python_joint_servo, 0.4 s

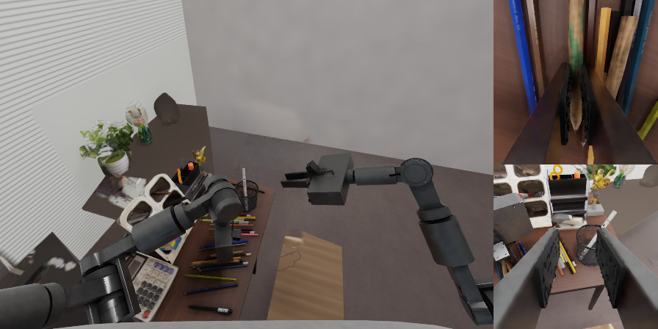R joints 140 -68 -110 -88 75 75 -33, 563 -130 247, 40 79 -46, 89 -45 1, 27. L joints -123 -105 151 -79 -23 106 16, 458 64 19, 0 -1 -100, -99 -13 0, 7. Torso joints 177. Base. Camera 57 0 746, 76 -1 -65, -1 -100 0
right.servo_j([2.435, -1.185, -1.917, -1.533, 1.303, 1.316, -0.572])
right.gripper.move(0.027)
left.servo_j([-2.139, -1.833, 2.639, -1.379, -0.400, 1.855, 0.276])
left.gripper.move(0.007)
torso.move(0.177)
base.move(0.000, 0.000, 0.000)

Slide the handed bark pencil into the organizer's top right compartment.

right.servo_j([2.435, -1.227, -1.935, -1.578, 1.243, 1.316, -0.498])
right.gripper.move(0.028)
left.servo_j([-2.204, -1.775, 2.542, -1.552, -0.540, 1.948, 0.395])
left.gripper.move(0.001)
base.move(0.000, 0.000, -0.002)
